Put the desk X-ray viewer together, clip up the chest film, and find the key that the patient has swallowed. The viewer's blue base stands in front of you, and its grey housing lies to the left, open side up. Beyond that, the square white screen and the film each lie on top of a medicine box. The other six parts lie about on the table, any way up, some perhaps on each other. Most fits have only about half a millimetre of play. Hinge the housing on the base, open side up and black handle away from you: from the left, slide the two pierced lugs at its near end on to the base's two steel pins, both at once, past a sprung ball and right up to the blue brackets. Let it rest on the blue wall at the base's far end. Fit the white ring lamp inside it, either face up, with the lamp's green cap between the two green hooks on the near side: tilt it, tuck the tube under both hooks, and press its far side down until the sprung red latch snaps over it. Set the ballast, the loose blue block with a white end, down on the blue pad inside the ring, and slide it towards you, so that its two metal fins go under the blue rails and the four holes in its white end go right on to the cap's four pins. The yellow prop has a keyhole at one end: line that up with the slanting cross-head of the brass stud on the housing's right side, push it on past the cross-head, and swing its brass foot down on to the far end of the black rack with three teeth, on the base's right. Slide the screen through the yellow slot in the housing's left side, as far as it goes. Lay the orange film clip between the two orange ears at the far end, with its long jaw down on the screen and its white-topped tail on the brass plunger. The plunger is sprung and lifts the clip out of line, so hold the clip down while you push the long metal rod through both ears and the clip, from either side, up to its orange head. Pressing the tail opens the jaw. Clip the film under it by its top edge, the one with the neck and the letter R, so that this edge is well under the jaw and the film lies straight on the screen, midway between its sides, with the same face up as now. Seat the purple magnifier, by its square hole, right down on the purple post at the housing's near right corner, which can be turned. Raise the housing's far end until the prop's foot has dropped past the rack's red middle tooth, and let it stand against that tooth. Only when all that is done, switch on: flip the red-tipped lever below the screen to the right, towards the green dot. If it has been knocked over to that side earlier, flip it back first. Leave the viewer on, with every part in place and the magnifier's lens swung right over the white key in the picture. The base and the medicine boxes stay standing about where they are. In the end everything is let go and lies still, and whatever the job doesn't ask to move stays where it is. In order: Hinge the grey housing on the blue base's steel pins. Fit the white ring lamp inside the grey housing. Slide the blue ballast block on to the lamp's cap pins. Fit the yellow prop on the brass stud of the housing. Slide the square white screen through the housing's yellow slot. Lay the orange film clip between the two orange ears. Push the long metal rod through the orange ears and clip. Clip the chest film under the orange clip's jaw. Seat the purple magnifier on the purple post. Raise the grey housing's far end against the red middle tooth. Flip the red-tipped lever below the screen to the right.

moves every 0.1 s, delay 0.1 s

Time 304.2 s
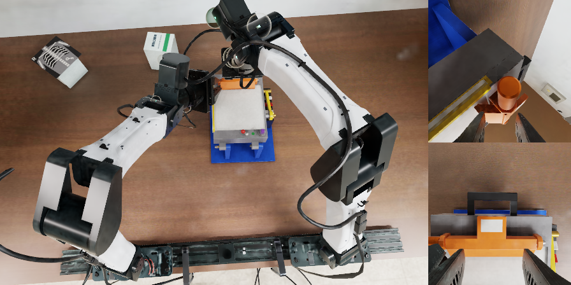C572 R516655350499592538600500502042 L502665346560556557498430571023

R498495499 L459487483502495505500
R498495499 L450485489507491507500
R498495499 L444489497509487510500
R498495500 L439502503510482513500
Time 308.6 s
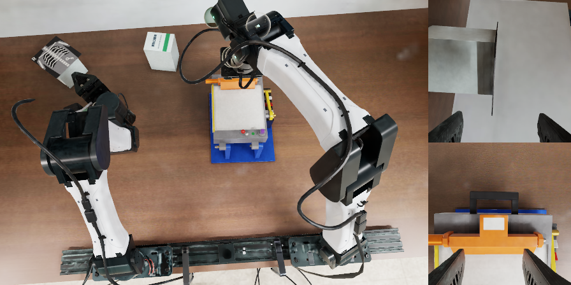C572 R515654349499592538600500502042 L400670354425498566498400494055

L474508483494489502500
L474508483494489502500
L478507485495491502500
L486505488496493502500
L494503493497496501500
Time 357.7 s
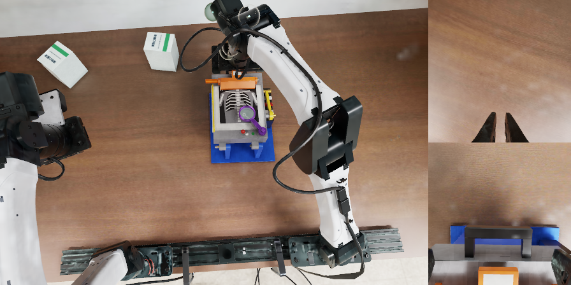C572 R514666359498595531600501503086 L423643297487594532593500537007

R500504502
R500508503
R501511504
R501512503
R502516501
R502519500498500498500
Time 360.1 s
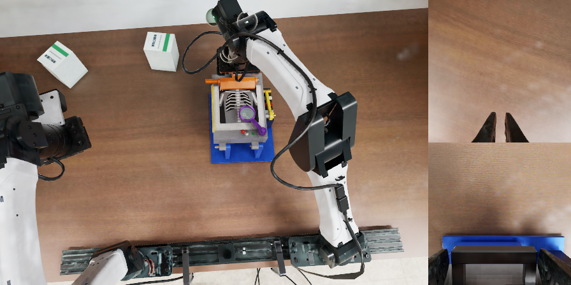C572 R514672361499595531600500502063 L423643297487594532593500537007

R499499500500499500460
R499499500500499500460
R499499500500499500460
R500487497506500500490
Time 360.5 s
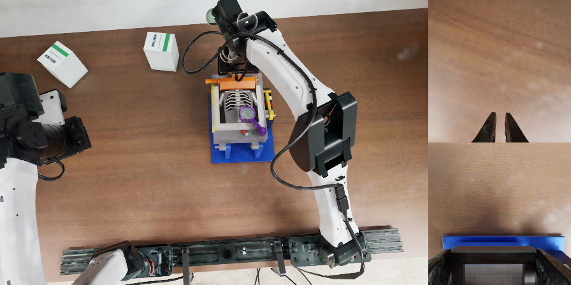C572 R514672361499595531600500502060 L423643297487594532593500537007

R500476495512500500490
R501466492517500500490
R503455489519501500490
R503445485521501501490
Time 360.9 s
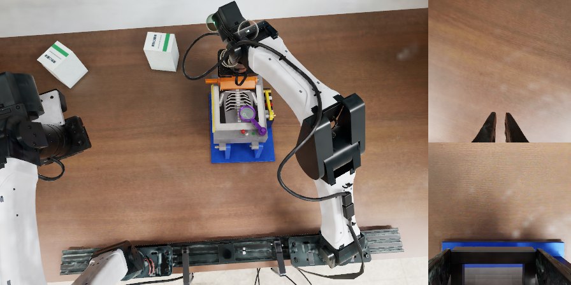C572 R514672361499592538600500502060 L423643297487594532593500537007

R503438481522501501490
R503439478521501501490
R503442476520501501490
R503444473520501501490
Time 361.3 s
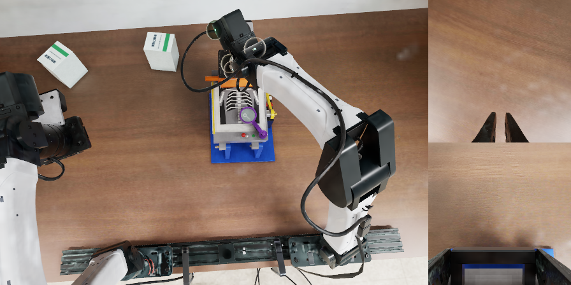C572 R514661359499582557600500502060 L423643297487594532593500537007

R503446470521501501490
R503449468520501501490
R503452466520501501490
R503456465519501501490
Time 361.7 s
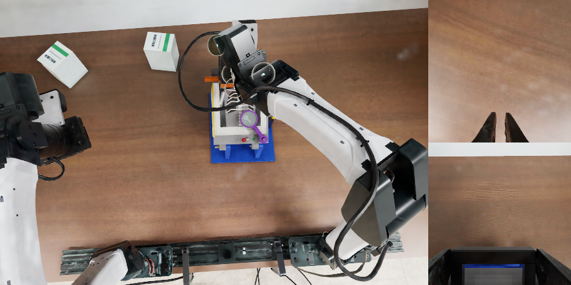C572 R515649354498568573600500502060 L423643297487594532593500537007

R504459464519501501490
R504469472513501501490
R503479480507501501490
R502487487503500501490
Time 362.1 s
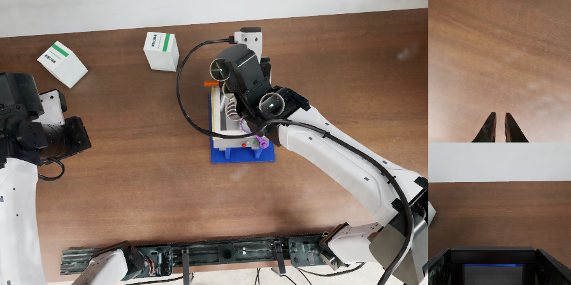C572 R515639346498553585600500502060 L423643297487594532593500537007

R502489489503500501490
R502492493501500501490
R502496496498500501490
R502499501496500501490
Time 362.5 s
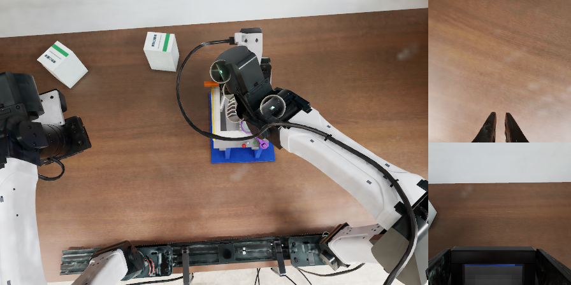C572 R515638345498552585600500502060 L423643297487594532593500537007

R501501505494500501490
R499505507493500501490
R499508509493500501490
R499507508494500501490
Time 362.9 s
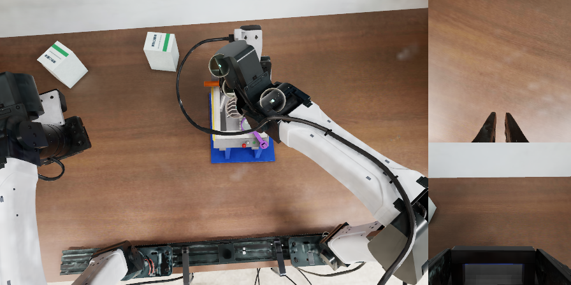C572 R515639346498557582600500502060 L423643297487594532593500537007

R499507507495500501490
R499507507495500501490
R499507507494500501490
R499506506495500501490
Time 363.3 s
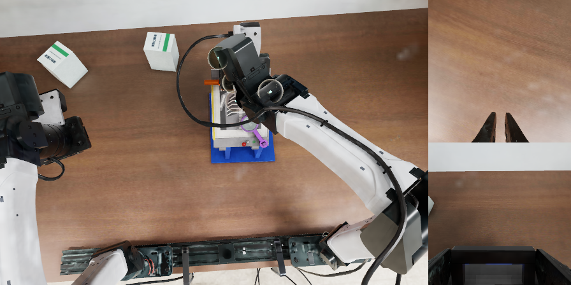C572 R515641348498560580600500502060 L423643297487594532593500537007

R499505505497500501490
R499505505
R500506505
R500506505
R500506505
R500505505
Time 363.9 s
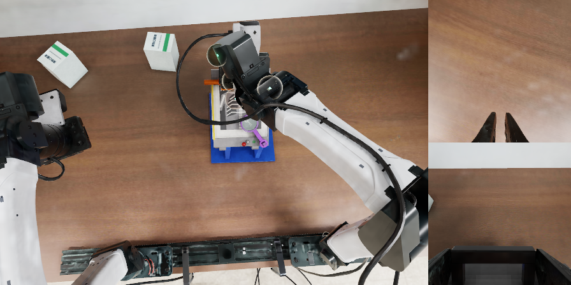C572 R515641348498562578600500502060 L423643297487594532593500537007

R500505505
R500505505
R500504503499500501521 L515502500501502499493
R500502502500500500521 L530505500502504499493
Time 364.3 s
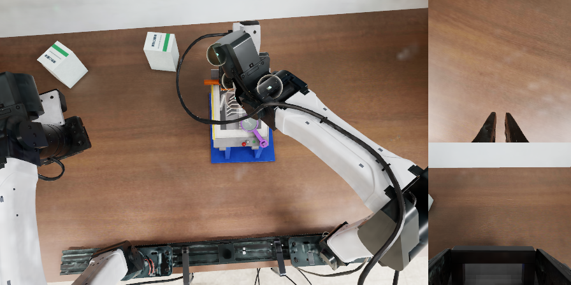C572 R515641348498562578600500502061 L423643297487594532593500537004

R500500500500500500518 L542507500503505498500
R499496499 L530504499503502499500
R499496499 L527504499503500500500
R499496499 L531505499503501500500
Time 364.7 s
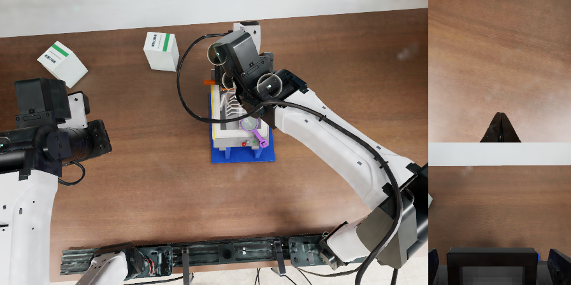C572 R515642348498563577600500502080 L435644297492593536595497530000

R499496499 L539507498504502500500
R499496499 L525505498
R499486492502500501500 L524505498503499501500
R499475485502501502500 L529506499503500501500
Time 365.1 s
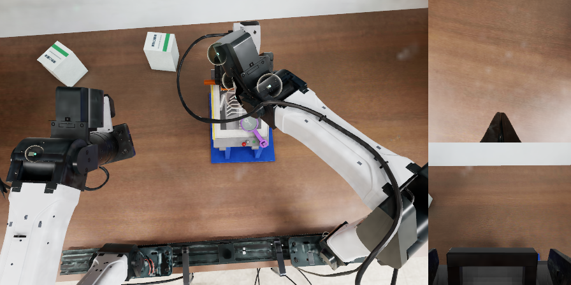C572 R515642348498563577600500502080 L446646297496592539597494524000

R500466479503501503500 L538507499503502500500
R499467483505501504500 L523505499
R502462485505502505500 L523505499503498501500
R508459486504503504500 L528506499504499501500
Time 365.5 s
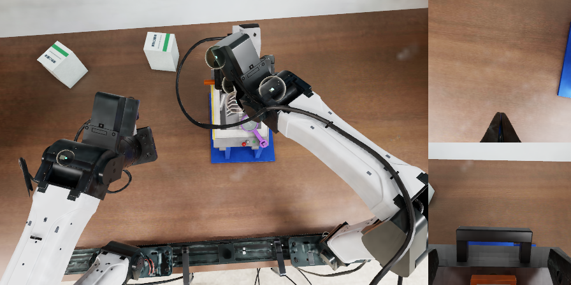C572 R515639343499566575600498504080 L458647297499591542598492519000

R510453484504503505500 L537508499504502501500
R505456489506502506500 L523507499503499501500
R512457490505503506500 L523508500503499502500
R520461488501504504500 L528510501503500502500
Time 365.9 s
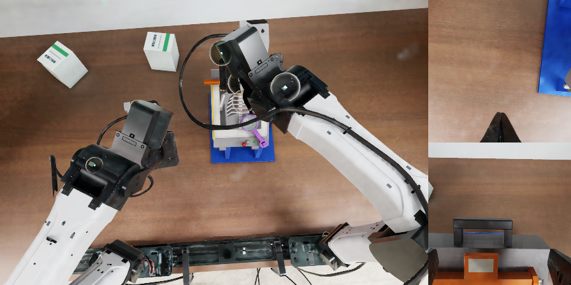C572 R518633339500568574600497503080 L469648297503588547599490513000

R527459486499504504500 L537511501503501502500
R519462492502503506500 L522511500
R522463491502504507500 L523510500502499502500
R528468486499504506500 L528509502504500502500
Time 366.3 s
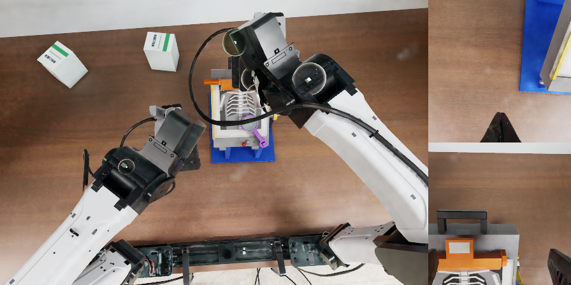C572 R524627336503571570600495501080 L480650296506587548599489508000

R535468484498504506500 L537511501504502502500
R524469490502503507500 L523509501502500503500
R523472488501502507500 L524507501503500502500
R528478484498502506500 L531505503505501501500
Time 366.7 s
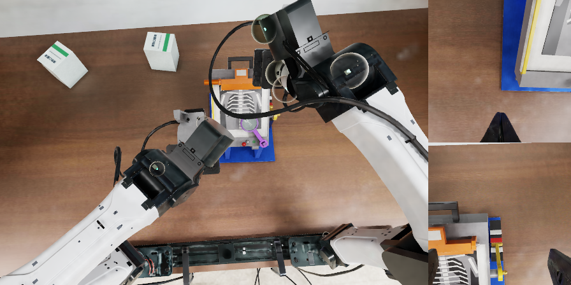C572 R534621331505576565600497496080 L491653296508586550599488504000

R537480482496503505500 L540505503506503501500
R524478487500501505500 L527502504505501501500
R523481486501501505500 L526499506506500500500
R528487483498501504500 L530497508507501499500
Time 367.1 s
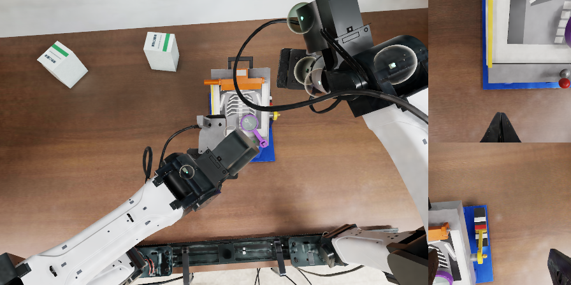C572 R545619327506581558600498491080 L501657295510585552599489499000

R537491480496502504500 L537500508506502500500
R524489486499500504500 L525499507505501500500
R521493485499499504500 L517501510505500500500
R525499483497499503500 L512503513505499500500
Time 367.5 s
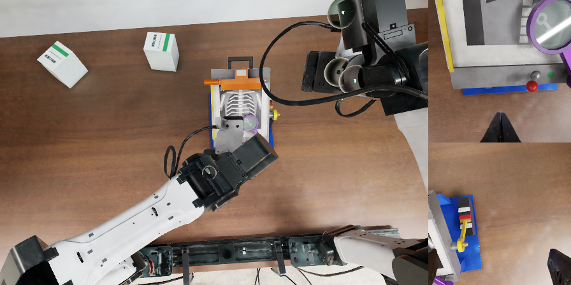C572 R556619323507585553599500487080 L509659296513583554599488495000

R534504479495501503500 L512510514504500501500
R535510478494501502500 L508509510502500502500
R532515478494500502500 L503506505502500503500
R531518479494499502500 L501503502502500503500
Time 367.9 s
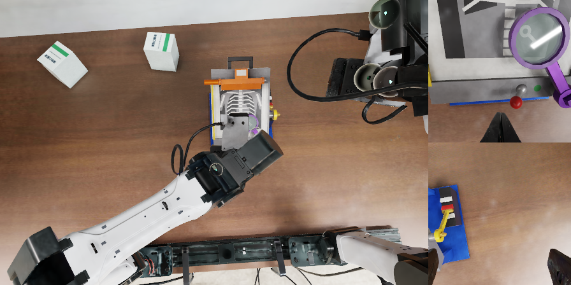C572 R568621318508588546598500482080 L513661299515582556599485495000

R518511484496498502500 L501502502502500503500
R516514485497497502500 L500502502502500503500
R518519485497498502500 L500502503502500503500
R522523484496499502500 L499502503501500503500
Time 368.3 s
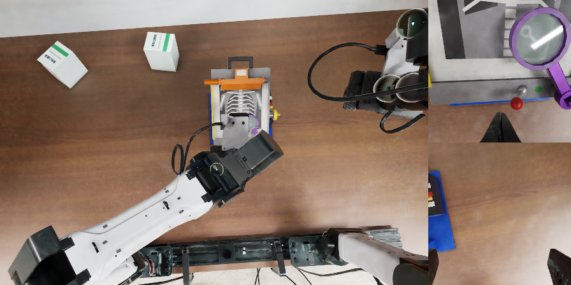C572 R577627313508592539598500480080 L513661300514581556599486495000

R514515488
R508514491500497501500
R505513493 L501498501
R506514493501499501500 L501498500
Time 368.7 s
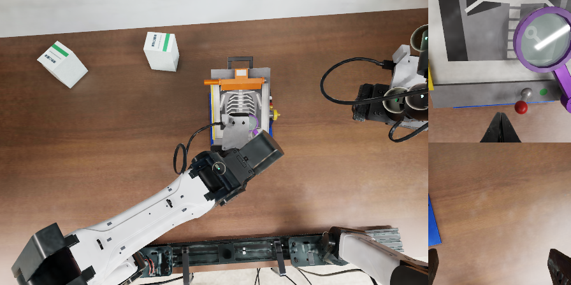C572 R583634310507594534598500480080 L512662300512581557599488495000

R505512493 L502498500
R503510495 L502498500
R502507495501499501500 L502498500
R502506495 L502497500
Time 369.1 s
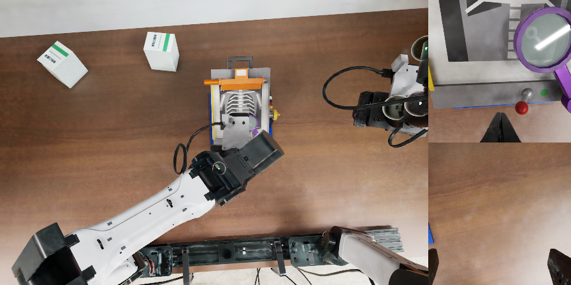C572 R585639309507594533598500479080 L512662300512581557599489495000

R502506496 L502498500
R502507496
R501505496
R500502496
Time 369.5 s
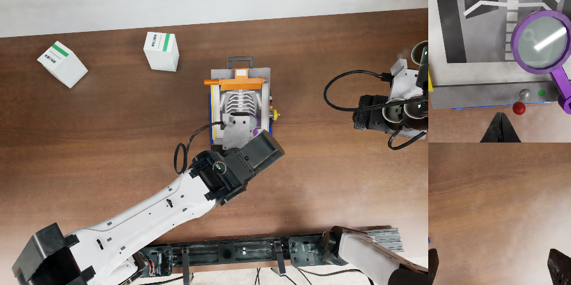C572 R587642308507595532598500479080 L513661300512581557599488495000

R499500497
R498498498
R498498498
R498498498
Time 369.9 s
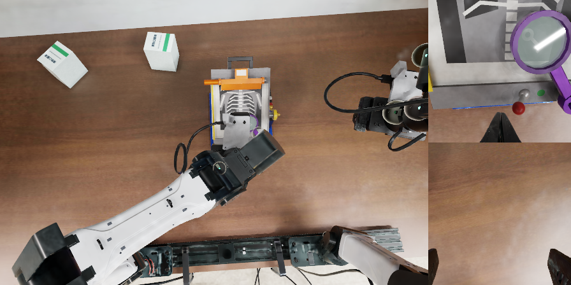C572 R587643308507595532598500480080 L513661300512581557599488495000

R498498498
R499498498
hold
hold
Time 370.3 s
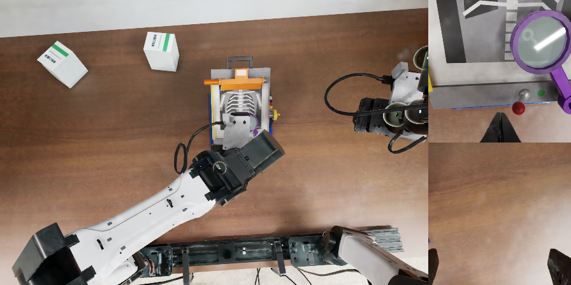C572 R587642307506594534598501480080 L513661300512581557599488495000

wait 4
L500503502
L500506503
L500509504
L499510505
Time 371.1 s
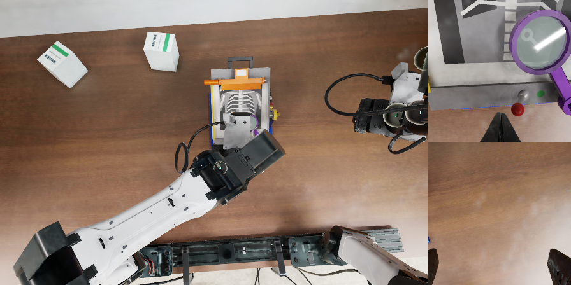C572 R587642307506594534598501480080 L513662301513581557599488495000

L498512504
L497514503
L495515503
L494514502497500502500
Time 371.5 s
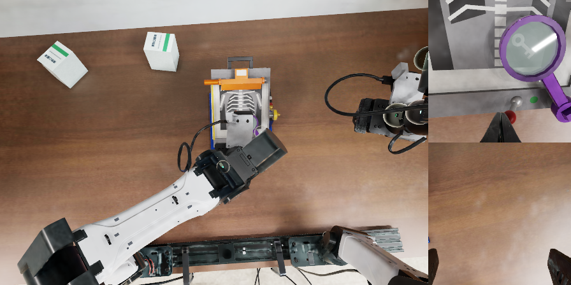C572 R587642307506594534598501480080 L515662302514580558599487494000

L494514502497500502500
L494514501
L495511500
L495509500
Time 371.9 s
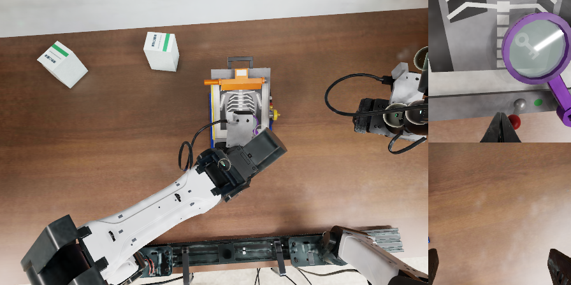C572 R587642307506594534598501480080 L515664302513581558599489494000

L495509500
L495509498
L495508497
L496505498
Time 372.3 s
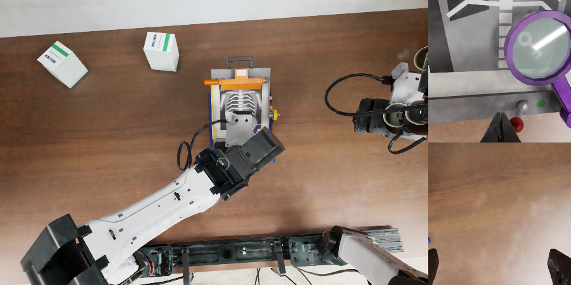C572 R587642307506594534598501480080 L514665302513581557599488494000

L497502500
hold
hold
hold
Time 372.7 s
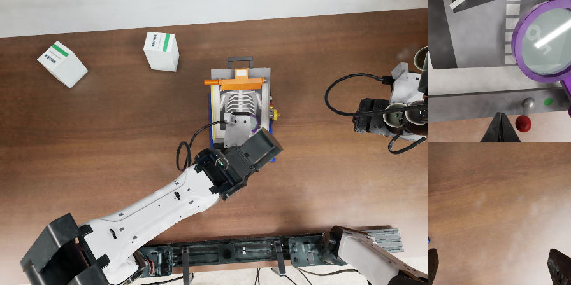C572 R587642307506594534598501480080 L513666302513582556599489494000

hold
L505499501
L510498501
L510498501
L513494502
L515489504503499497500
L518487504503499497500
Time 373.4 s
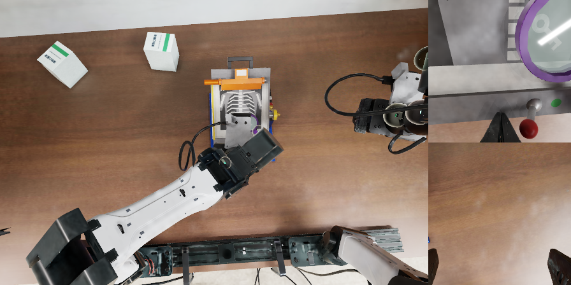C572 R587642307506594534598501480080 L514669302511583554599491494000

L519488504503498497500
L520488504503498497500
L521488503503499496500
L519488503503499496500
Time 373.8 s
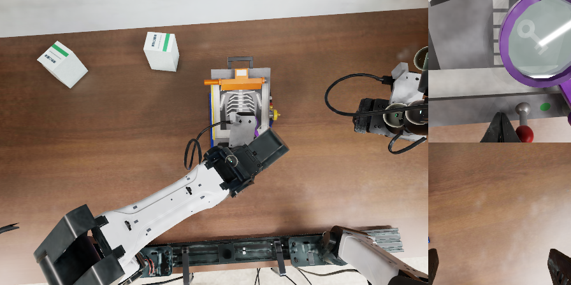C572 R587642307506594534598501480080 L516668303510583555600491495000

L516488502503499496500
L514489502503499497500
L513489502503499497500
L513489502502500497500
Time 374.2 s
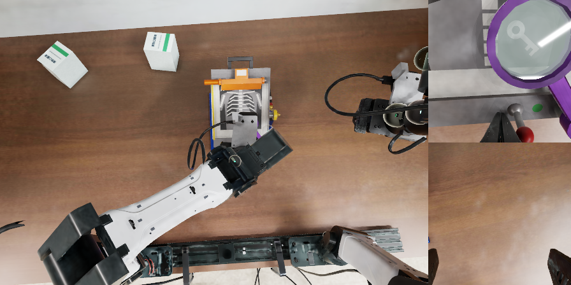C572 R587642307506594534598501480080 L517668303510583555600491495000

L513489502502500496500
L511489502502500496500
L511490502502500496500
L510491501502501496500
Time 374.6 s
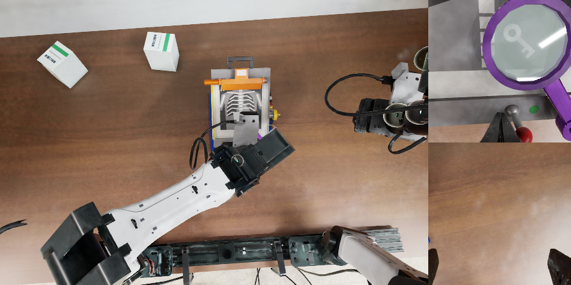C572 R587642307506594534598501480080 L517668303509583556600492496000

L510493501501501497500
L507495500
L504498499
L503500499
